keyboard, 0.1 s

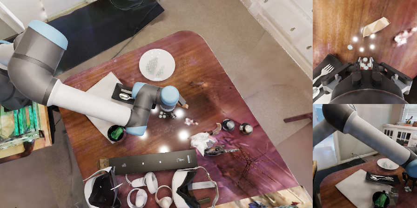R 55 923 213, 0 100 0, 60 0 -80, 30. Camera 948, 0 96 27, 100 0 0

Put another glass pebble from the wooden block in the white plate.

-
